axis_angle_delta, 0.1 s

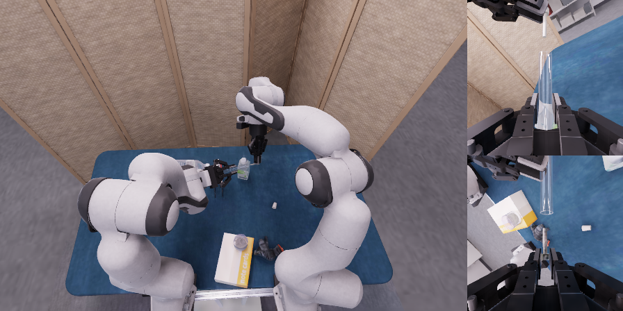R 468 -90 293, -63 -1 -78, 65 -56 -51, 11. L 467 17 206, 49 -81 -31, -80 -27 -54, 18. Camera -134 -9 1205, 56 2 -83, 2 -100 -1

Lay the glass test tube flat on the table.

right position: 0.3 0.8 -0.9; rotation: -0.70 0.43 0.57 0.4; gripper: 0.0
left position: 0.0 0.0 0.0; gripper: 0.0
